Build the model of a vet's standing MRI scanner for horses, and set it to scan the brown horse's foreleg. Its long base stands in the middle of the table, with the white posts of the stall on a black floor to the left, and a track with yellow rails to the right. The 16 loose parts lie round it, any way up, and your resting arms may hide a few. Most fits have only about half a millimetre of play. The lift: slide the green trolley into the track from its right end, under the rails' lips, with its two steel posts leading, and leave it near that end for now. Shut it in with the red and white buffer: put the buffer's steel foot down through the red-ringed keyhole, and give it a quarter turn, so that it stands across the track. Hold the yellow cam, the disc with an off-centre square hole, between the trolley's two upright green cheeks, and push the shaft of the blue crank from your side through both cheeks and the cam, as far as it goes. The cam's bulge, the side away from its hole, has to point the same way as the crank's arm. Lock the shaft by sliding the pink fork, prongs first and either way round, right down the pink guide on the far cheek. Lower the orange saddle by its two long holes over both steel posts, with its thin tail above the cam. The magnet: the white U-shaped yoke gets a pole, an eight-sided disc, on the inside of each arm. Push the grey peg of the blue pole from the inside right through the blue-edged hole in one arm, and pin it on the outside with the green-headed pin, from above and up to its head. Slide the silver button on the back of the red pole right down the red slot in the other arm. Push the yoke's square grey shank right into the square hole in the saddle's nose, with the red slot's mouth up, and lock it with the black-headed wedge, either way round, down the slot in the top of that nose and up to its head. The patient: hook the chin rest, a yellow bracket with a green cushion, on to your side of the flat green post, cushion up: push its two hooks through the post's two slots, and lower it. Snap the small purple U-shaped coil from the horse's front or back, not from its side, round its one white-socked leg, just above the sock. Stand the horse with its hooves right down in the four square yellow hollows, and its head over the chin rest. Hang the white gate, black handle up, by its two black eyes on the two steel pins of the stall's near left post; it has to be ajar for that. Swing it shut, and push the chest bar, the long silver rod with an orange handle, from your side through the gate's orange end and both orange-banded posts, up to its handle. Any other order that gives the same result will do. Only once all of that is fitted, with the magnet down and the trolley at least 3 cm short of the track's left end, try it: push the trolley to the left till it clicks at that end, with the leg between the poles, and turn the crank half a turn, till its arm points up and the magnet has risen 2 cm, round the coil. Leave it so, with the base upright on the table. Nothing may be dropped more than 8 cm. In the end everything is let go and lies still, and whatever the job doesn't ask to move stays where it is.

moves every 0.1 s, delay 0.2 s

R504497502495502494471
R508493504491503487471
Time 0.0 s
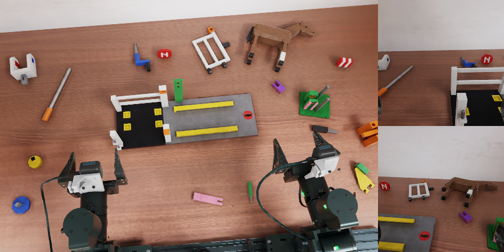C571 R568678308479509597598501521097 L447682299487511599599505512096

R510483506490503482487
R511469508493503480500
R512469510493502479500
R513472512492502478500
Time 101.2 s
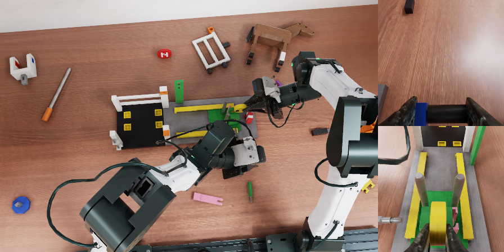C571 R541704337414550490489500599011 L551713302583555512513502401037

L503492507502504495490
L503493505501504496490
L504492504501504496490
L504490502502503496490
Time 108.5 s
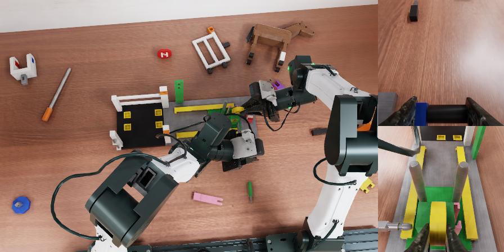C571 R540709337414550491490500599011 L552712306586551509510502400037

R501506501499502503490
R501503501499502503490
R501501501499502502490
R501498501
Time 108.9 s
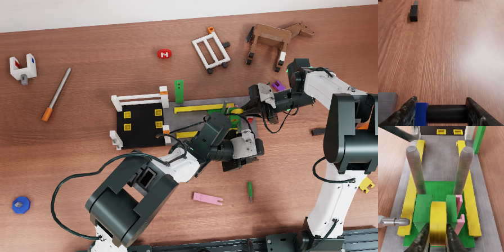C571 R540713337414550491490500599011 L552712306586551509510502400037

R501497501
R501496501
R501496501
R500496501
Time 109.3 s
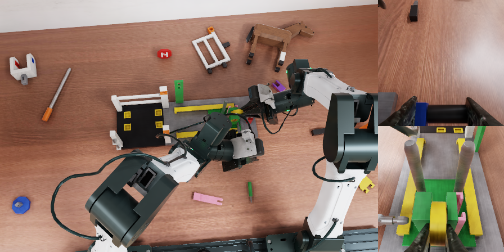C571 R540713337414550491490500600011 L552712306586551509510502400037

R499496501
R499496501
R499497501
R499497501
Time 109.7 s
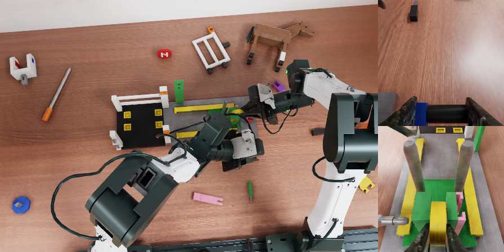C571 R540713337414550491491501600011 L552712306586551509510502400037

R500497501
R500498501
hold
hold
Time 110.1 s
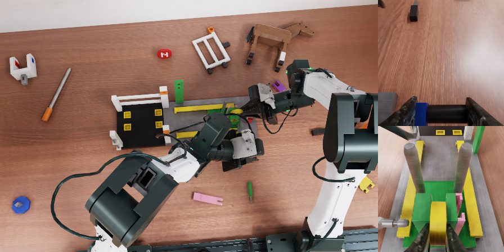C571 R540713337413549491491501600011 L552712306586551509510502400037

hold
L499501501
L498503501
L498502501
L498502502
L498501504
L498500505
L498500507
L499500508
L500499509
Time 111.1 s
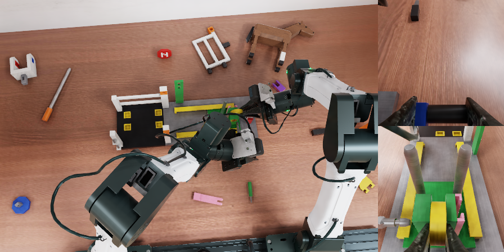C571 R540713337413548492491501600011 L551712306585551510510502401037

L501499510
L502497511
L503498512
L503499513
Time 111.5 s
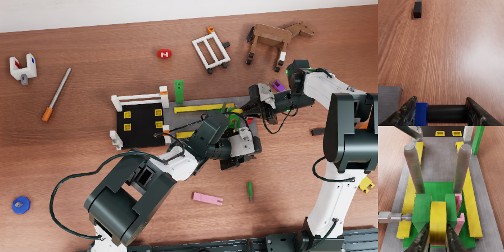C571 R540713337413548492491501600011 L550712307585552510511501401037

L503499515503501500490
L502500516503500500490
L502500518504500500490
L502501518504499500490
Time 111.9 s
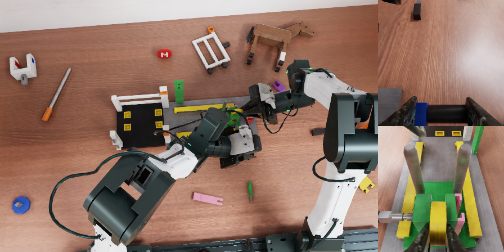C571 R540713337413548492491501600011 L550712308585551508510499400037

L503501518504499500490
L503501518504499500490
L503501518504499500490
L503501518505499500490
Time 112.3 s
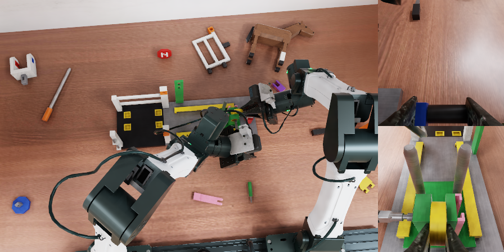C571 R540713337413548492491501600011 L550711307585551507509499400037

L503501518505499500490
L502502516505499500490
L502501516505499500490
L501501514504498500490
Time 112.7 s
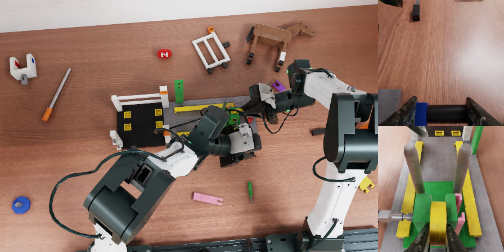C571 R540713337413549492492500600011 L550711308586551506508498400037

L502502502
L502501499
L501501498
L501501498
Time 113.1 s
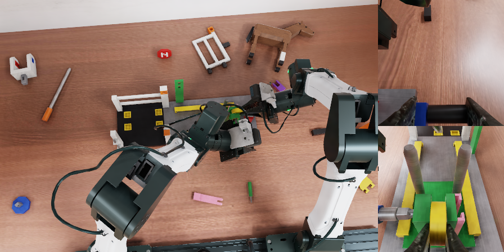C571 R541713337413549493492500600011 L550712313585551511511503401037

L501501498
L501501498
L501500498
L501500498
L500500502
L499501505499500501490
L500500504
L499499506
L499499507499502501490
L499499505
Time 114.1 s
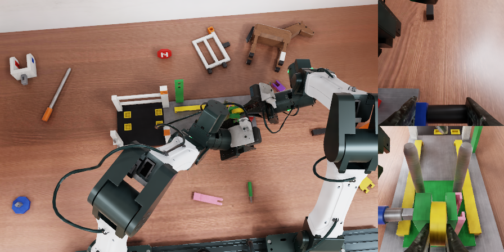C571 R541713337413549493492500600011 L550712314585552511512503401037

L499499504
L499499503
L500499503
L500499503
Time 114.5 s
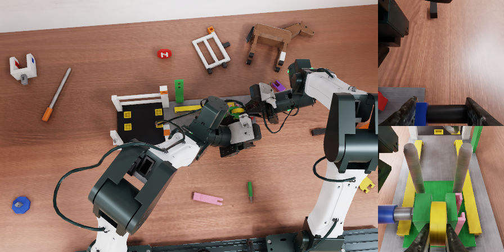C571 R541713337413549493492500600011 L550712316584553511511502401037

L500499503
L500500503
L500500503
L500500503
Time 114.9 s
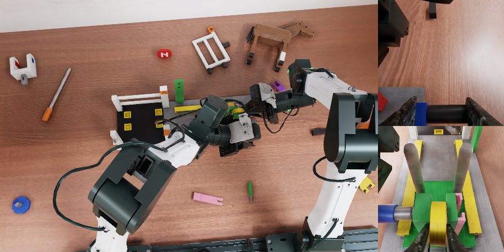C571 R541713337413549493492500600011 L550712316584553510511501401037

L501500503
L501500503
L501500503
L501500503
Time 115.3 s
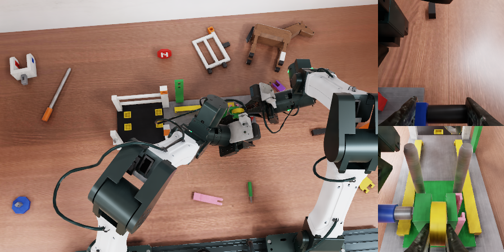C571 R541713337413549493492500600011 L550712316584553509510501401037

L501500503
L501500503
L501500503
R499499499500499501514 L500500503
L500500503
L501500503
R499500501501500501491
R499500501501500501491 L501499497
R499500501501500501495 L501499497
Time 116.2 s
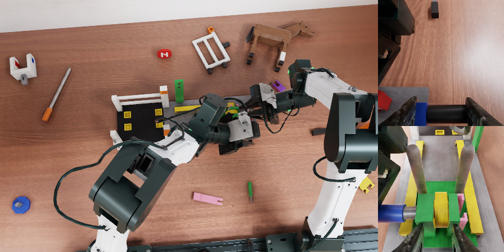C571 R541713337413549492492501600021 L550712317584553510510502401037

L501499497
L500499497
L500499498
L500499498
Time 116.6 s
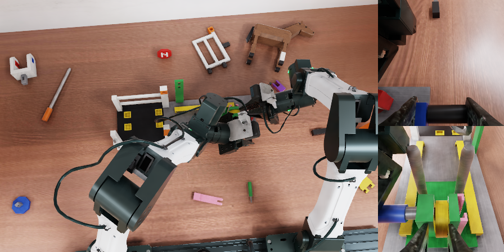C571 R541713337413549492491501600016 L550712318584553510511502401037

L500499498
L500499498
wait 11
L500500499499500500514
L500499499499500500512
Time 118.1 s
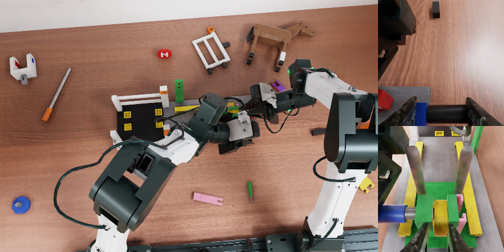C571 R541713337413548492492500600016 L549712318584553510511502401037

L500500499499500501508
R503503500
R505505500499500497500 L499501502
R505505500499500496500 L499500503
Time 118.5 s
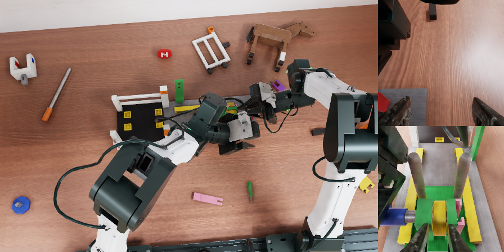C571 R539711337411546492491500600015 L550712317585552508509501400048

R505505500500500496500 L499499503
R505505500500500496500 L500499503
R504504500 L500498503
R503503500 L500498503
